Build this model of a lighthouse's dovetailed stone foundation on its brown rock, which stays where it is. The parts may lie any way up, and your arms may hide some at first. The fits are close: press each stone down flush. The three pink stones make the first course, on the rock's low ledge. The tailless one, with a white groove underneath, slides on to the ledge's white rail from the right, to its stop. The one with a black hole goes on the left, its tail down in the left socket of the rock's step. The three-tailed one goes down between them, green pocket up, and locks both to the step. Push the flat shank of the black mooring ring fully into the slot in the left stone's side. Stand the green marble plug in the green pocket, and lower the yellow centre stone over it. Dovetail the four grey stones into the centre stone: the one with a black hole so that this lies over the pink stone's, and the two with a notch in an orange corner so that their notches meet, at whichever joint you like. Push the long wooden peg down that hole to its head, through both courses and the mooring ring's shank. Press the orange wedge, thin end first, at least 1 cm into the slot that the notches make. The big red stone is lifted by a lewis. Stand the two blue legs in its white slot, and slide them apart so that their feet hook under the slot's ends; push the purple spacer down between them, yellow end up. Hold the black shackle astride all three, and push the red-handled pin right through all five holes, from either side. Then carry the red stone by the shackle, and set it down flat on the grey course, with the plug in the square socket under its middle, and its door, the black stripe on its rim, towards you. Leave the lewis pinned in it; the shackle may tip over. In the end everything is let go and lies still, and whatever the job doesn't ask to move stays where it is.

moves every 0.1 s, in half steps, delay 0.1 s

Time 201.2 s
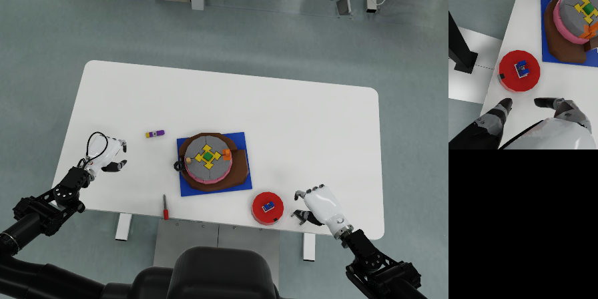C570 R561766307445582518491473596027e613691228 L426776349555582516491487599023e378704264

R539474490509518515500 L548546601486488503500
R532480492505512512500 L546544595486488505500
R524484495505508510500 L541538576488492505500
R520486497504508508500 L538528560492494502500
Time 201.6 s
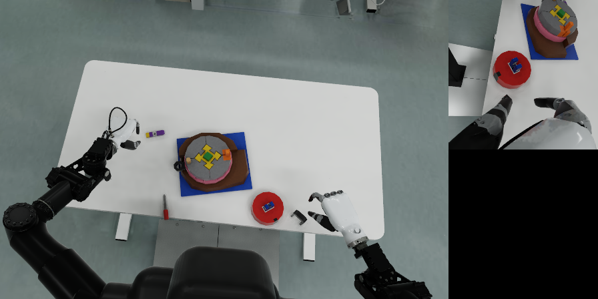C570 R568760305438573529505467594027e612688223 L433787369549586512481497598023e389714282

R512494499 L528526536494496500500
R504490506 L525524520
R500494504 L519522509
R500494504 L514522503
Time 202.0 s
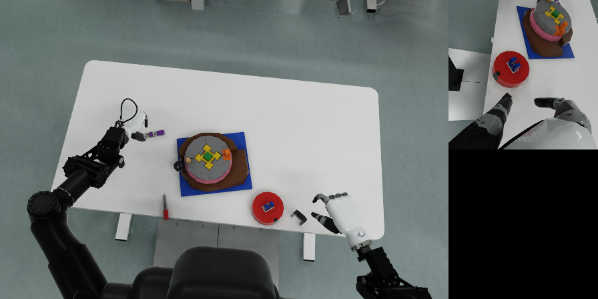C570 R570760304437572531509467594027e612688222 L437791376549587510479500598023e398718290

R500494506 L508512500
R502496502 L504504498
hold
hold
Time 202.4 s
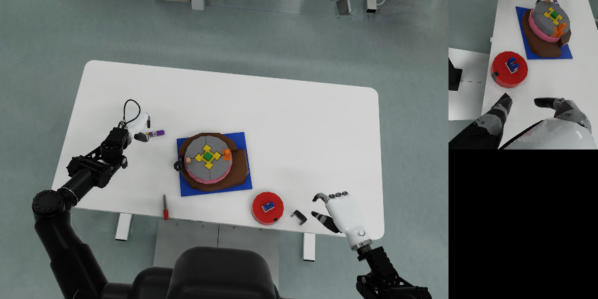C570 R570759305437571531509466594027e612688222 L439794376549587510479500598023e399720291

hold
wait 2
L506512502
L512524503
L516530501
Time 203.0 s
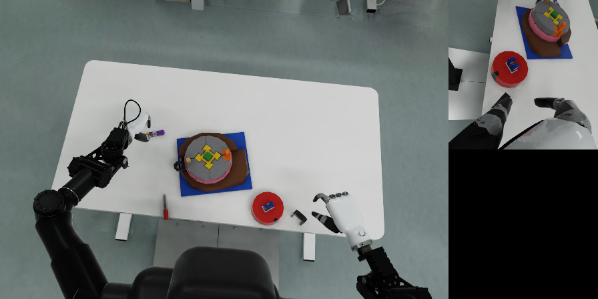C570 R570759305437571531509466594027e612688221 L439794376549587511479500598023e400720291

L516526501
L514522501
L510518501
L506510500
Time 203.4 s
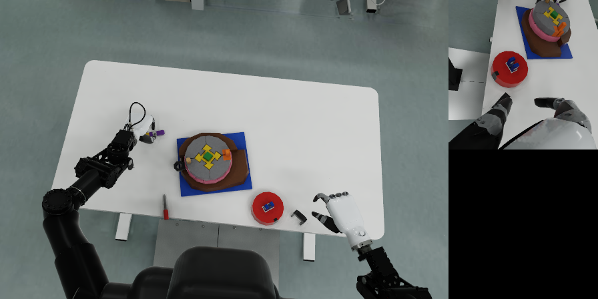C570 R570759305437571531509466594027e612688221 L442800377549587510479500598023e403724292

L502504500
hold
hold
L502500500500502500475
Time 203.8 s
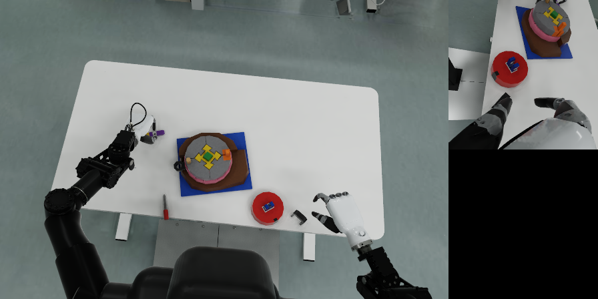C570 R570759305437571531509466594027e612688221 L442801377549587510479500598023e404725292

L502500500500502500475
L500500500500500500488
L500500500500500500488
L500500500500500500488
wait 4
R482494503506492494500 L500482500
R466488506511482487500 L500464500
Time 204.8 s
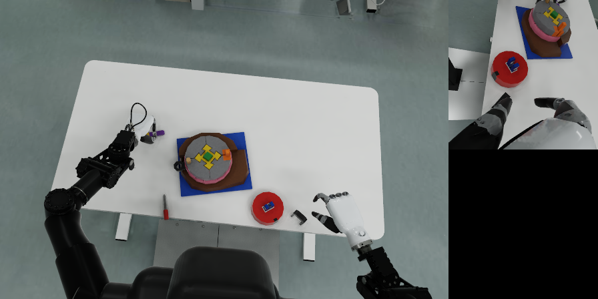C570 R569759305438572531507466594027e612688222 L443800376549587509480501598015e403724292

R438474510519468483500 L508436498494494492490
R421466511525458476500 L519420489487490485490
R401458514530448470500 L535402482478486475490
R387452517534440466500 L544394471470480470490
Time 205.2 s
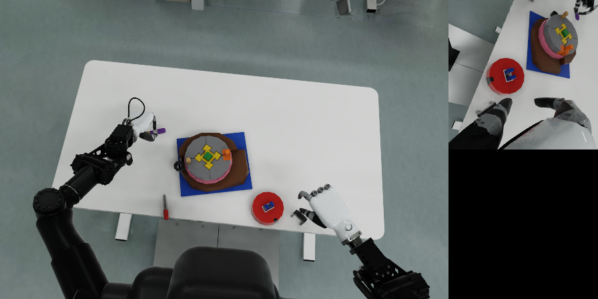C570 R556754306443577527477453585027e612690224 L446789373555583504475512596015e400718292

R385452517534440466500 L550384471468478466490
R389454515534442468500 L552382469468478464490
R407462512528452474500 L560394460459474458490
R423470511523462479500 L571408451453470451490
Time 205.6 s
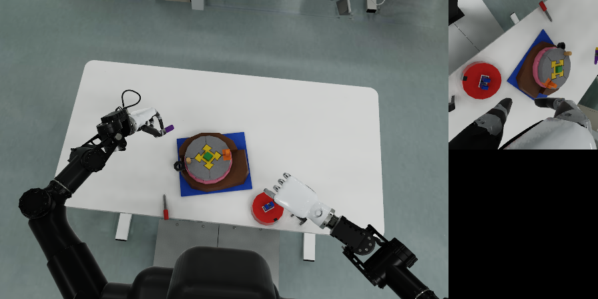C570 R537746309452584525438447559027e614692233 L456769367573568496467540585015e399711292

R444490509515474485500 L581436447446466445490e514416503
R458506507508484494500 L581446445440460442490e512428499
R474516506502492498500 L588462438436456436490
R482518505 L592478434432456434490
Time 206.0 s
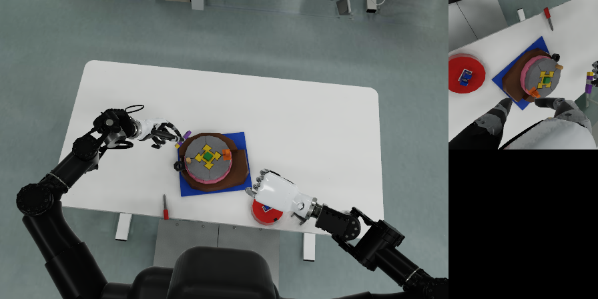C570 R525744311457586526423449539027e613694244 L475755353596526498478585548015e401700292

R492512502 L584502431434462440490
R496504498 L584506433438462440490e488538495
L586508429436464440490e492546497
L584510429436464442490
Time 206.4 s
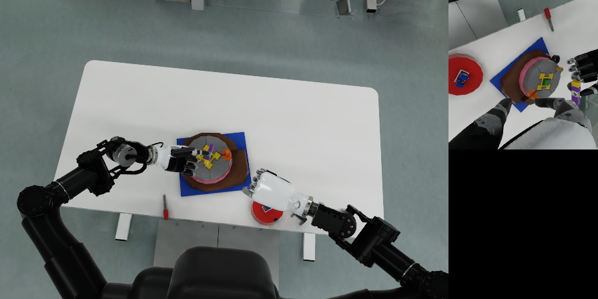C570 R524746312456586526422450538027e612695247 L492752341597488522511599505015e398704291

L586508429438466442490
L584510427440468444490
L570508439451472453490
L559506446459480460490
